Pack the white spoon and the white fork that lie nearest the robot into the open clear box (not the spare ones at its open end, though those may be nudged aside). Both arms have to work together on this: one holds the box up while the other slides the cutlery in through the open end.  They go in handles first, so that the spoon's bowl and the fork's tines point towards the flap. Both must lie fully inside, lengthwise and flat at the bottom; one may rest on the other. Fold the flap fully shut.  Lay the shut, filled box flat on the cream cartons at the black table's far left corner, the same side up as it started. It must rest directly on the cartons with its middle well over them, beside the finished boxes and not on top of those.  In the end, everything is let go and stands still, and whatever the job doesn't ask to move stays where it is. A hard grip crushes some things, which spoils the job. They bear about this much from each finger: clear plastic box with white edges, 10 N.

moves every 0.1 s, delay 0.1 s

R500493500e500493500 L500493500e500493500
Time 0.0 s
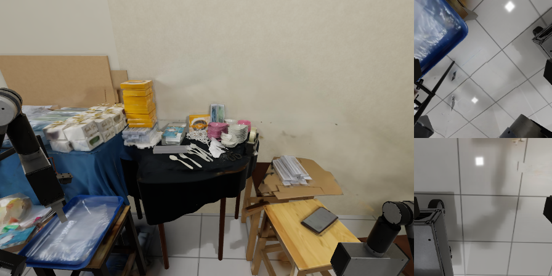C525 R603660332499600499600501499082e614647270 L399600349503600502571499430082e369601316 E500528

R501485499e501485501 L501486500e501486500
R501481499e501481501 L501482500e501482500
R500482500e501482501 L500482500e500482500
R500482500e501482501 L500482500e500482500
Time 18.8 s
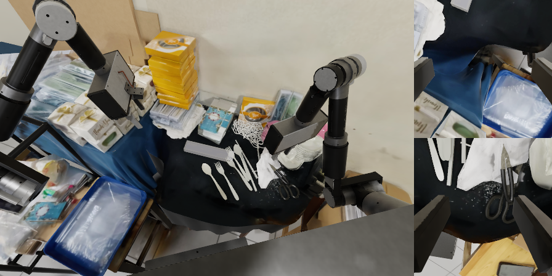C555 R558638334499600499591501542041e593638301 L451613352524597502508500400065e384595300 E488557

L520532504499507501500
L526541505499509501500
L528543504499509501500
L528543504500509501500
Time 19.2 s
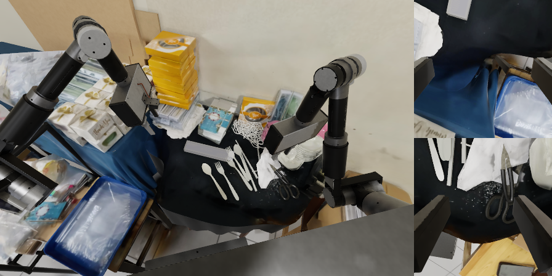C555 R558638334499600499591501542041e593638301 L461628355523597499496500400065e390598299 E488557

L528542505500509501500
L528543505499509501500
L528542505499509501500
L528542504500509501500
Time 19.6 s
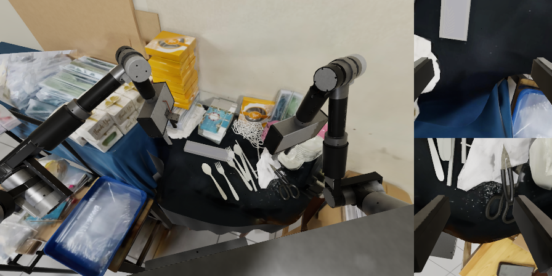C555 R558638334499600499591501542041e593638301 L473647358522598496482500402065e398600299 E488557

L523534503500507501500
L517526502499506501500
L509513501500503501500
L503502500
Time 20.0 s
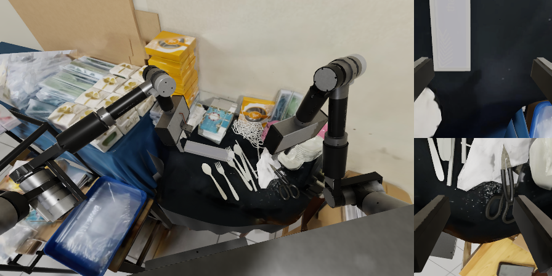C555 R558638334499600499591501542041e593638301 L480658359520598494474499403065e405601299 E488557

hold
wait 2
L500509505501500499495
L501517511502501499495
L500526518504501499500
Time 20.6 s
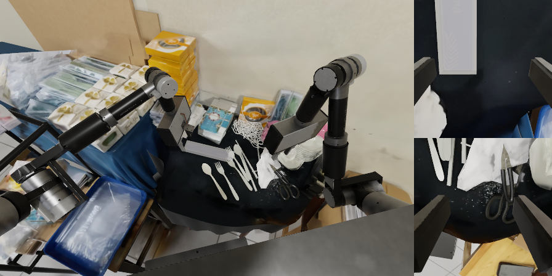C555 R558638334499600499591501542041e593638301 L480662362521598496473502404061e406602299 E488557

L501533522505501499500
L501530514503500499495
L504523506e512509494
L504518501e512508494
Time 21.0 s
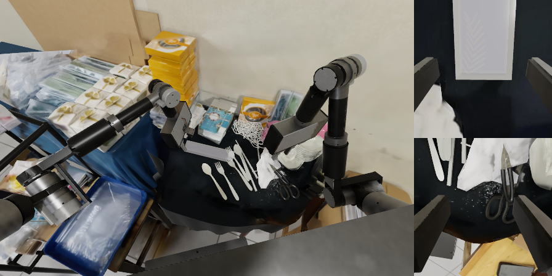C555 R558638334499600499591501542041e593638301 L480674368521598501472507404057e409603297 E488557

L505514499
L503511500
L502508500
L501504499
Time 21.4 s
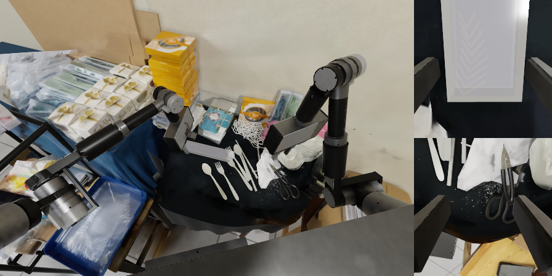C555 R558638334499600499591501542041e593638301 L482679368522598501473507404057e412605296 E488557

hold
hold
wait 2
L502499500
L503499499
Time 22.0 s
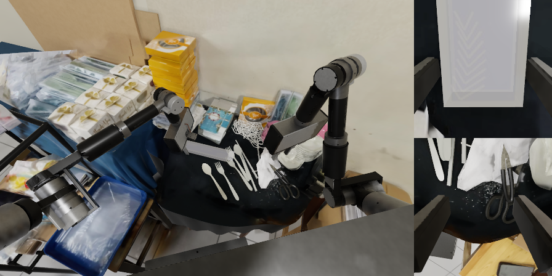C555 R558638334499600499591501542041e593638301 L482679368522598501473507404057e412605296 E488557

L502499499500500500495
L501500500500500500495
L500500500500500500495
hold
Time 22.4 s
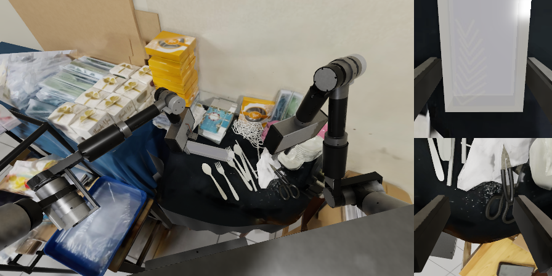C555 R558638334499600499591501542041e593638301 L483679368522598501472507404052e412605296 E488557

hold
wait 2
L500499500500500500495
L500499500500500500495
hold
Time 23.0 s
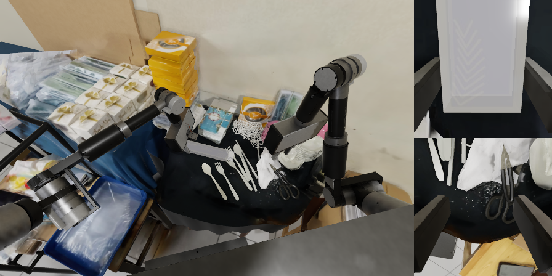C555 R558638334499600499591501542041e593638301 L483679368522598501472507404047e412605296 E488557

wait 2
L500500500500500500495
L500500500500500500495
hold
L500500500500500500508
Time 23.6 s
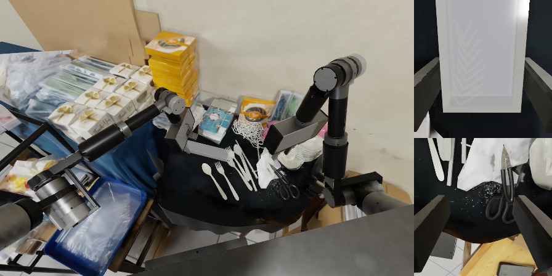C555 R558638334499600499591501542041e593638301 L483679368522598501472507404046e412605296 E488557

hold
hold
hold
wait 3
L495497501
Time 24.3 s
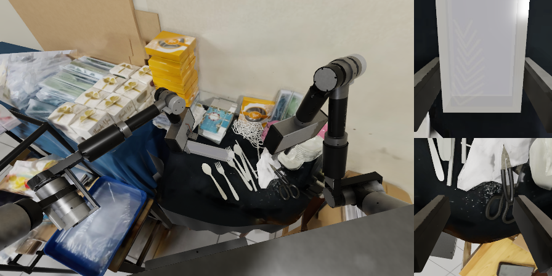C555 R558638334499600499591501542041e593638302 L483679368522598501472507404046e412605296 E488557

L489495501
Re509497505 L486484497
Re510497505 L486472493
L487465488500500498500
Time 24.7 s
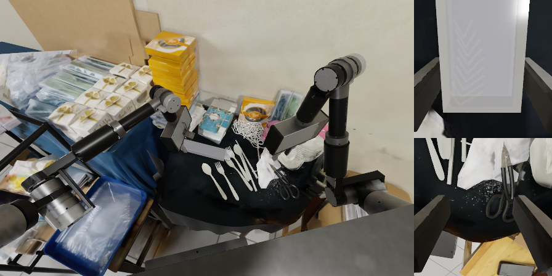C555 R558638333500600499591501542041e594638302 L479675367522598501472507404046e408607295 E488557

L488462483500499497500
R489504502497499499500 L482469475498496492500e468522483
R478507504495499498500 L477477468497494486500e460531472
R466511506493498496500e483491514 L473484465496493484500
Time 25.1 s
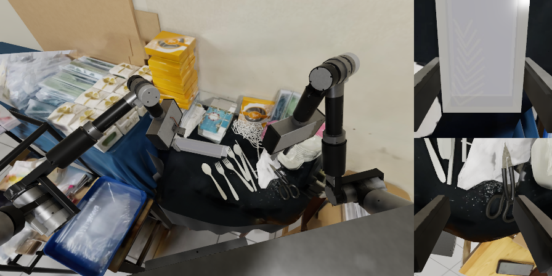C555 R556639334501600497590500543041e593637304 L473660358531595500476508403046e396612291 E488557

R457515508491497495500e477488517 L471486463496493484500
R455515509490497494500 L470487462495493483500
R455515509490498495500 L471487462495492483500
R455515509490497495500 L471486463495492483500
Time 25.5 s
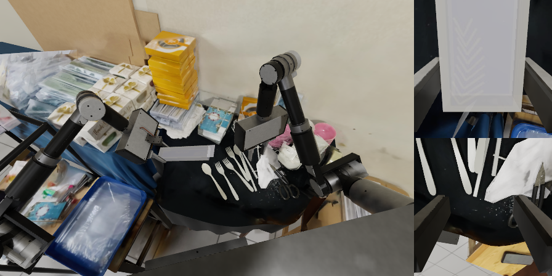C555 R536647338510598482589500546041e580632309 L461652340557582498490505401046e378627271 E488557

R455515508490497495500 L471487463495493483500
R454514508490498495500 L475490471497494487500
R454514508490498494500 L481492477497495490500
R455516508490498495500 L491496487498497495500
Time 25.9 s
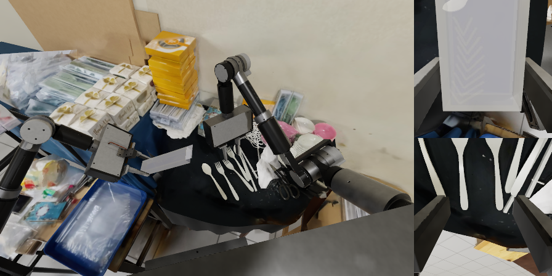C555 R517654342519593468587500550041e563624314 L451647326573569499499500400046e369635254 E488557

R457518509490498495500 L496500497
R464526508493498496504
R469533507496499498500
R480530505
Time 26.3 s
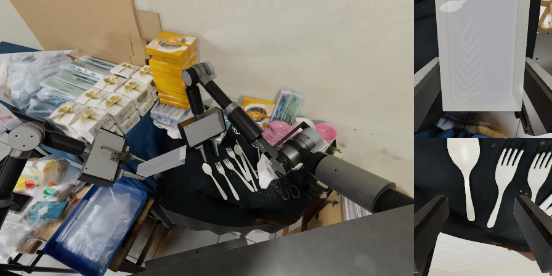C555 R501666345524588459585501553044e550614317 L450648325573568500500499400046e368636250 E488557

R487524504
R494513502
R499502500
hold
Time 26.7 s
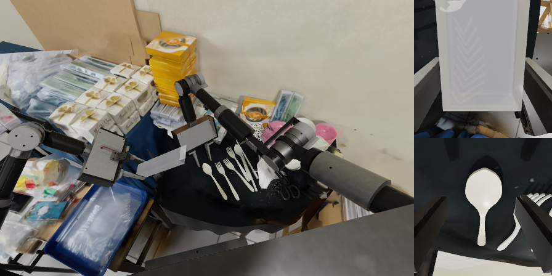C555 R497673346525588459585501553044e545611317 L450648325573568500500499400046e368636250 E488557

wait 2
R503503498501502500500
R505507494
R506511492500502500500
R505513492
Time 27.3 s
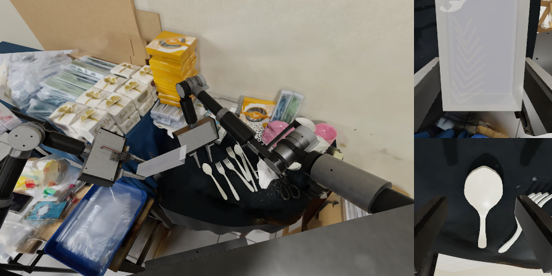C555 R498674344524588460586500552044e547613316 L450648325573568500500499400046e368636250 E488557

R503512495
R502510497
R501507498
R501505499
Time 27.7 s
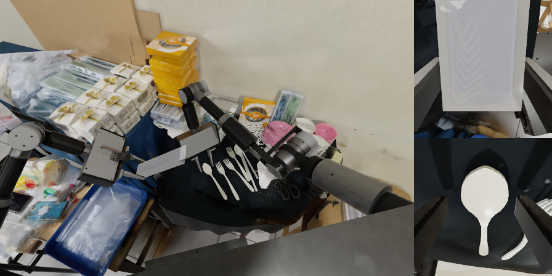C555 R499678342524588459586501551044e548616314 L450648325573568500500499400046e368636250 E488557

R501502500
hold
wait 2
R500502500
R501504501
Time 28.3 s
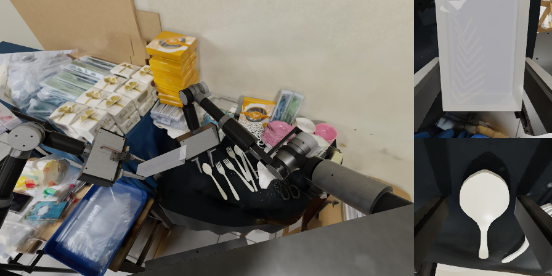C555 R499679342524588459586501551044e548616313 L450648325573568500500499400046e368636250 E488557

R501502501500500500495
R501500500500500500495
R500499500500500500492
R500500500500500500492
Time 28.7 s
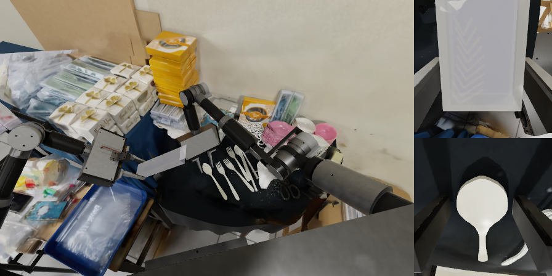C555 R500680342524588459586500551036e549617313 L450648325573568500500499400046e368636250 E488557

R500500500500500500492
R500499500500501500492
R500499500500500500492
R500500500500500500495
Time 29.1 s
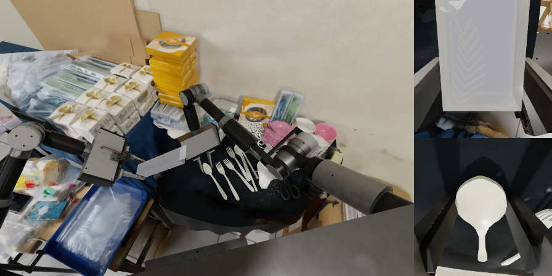C555 R500680342524588459586500551031e549617313 L450648325573568500500499400046e368636250 E488557

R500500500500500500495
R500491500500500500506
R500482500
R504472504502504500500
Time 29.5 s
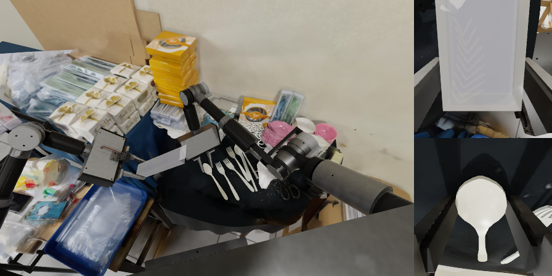C555 R500678342524588459586500551031e549617314 L450648325573568500500499400046e368636250 E488557

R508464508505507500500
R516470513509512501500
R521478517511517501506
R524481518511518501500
